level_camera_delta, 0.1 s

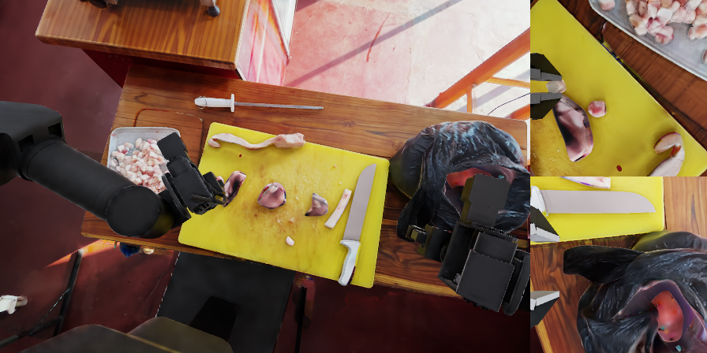R 346 548 -25, 25 96 14, 92 -19 -34, 53. L -133 648 71, 0 100 0, 84 0 54, 13. Camera 734, 0 98 19, 100 0 0

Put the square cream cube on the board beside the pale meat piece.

R500500500500500500501 L537501495500489500497
